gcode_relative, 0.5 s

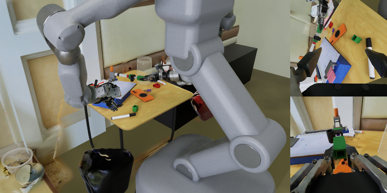R 385 -85 120, 88 39 -26, 40 -91 1, 24. L 268 175 140, 21 -88 -43, -57 24 -78, 88. Camera -568 827 713, 62 -62 -48, -70 -71 0

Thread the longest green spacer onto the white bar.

T1 G91 G1 X4.2 Y2.7 Z0.6 A0.3 B-0.3 C0.1 S0.0
T2 G91 G1 X0.0 Y0.0 Z0.0 A0.0 B0.0 C0.0 S88.2
